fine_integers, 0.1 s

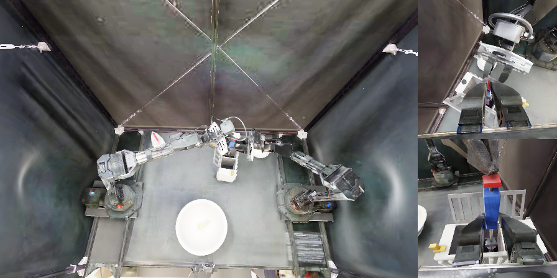R 243 -110 226, 14 95 -26, 99 -15 -1, 22. L 242 -102 309, 32 -76 -56, -93 -38 -1, 0. Camera -166 17 1135, 44 0 -90, 2 -100 1
24295,-11007,22635,-15294,-13016,-11579,2163,24156,-10195,30929,19870,-13434,10607,0

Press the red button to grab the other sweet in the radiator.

23914,-11196,22279,-15279,-13038,-11450,0,24085,-10192,29269,20010,-13496,10458,0
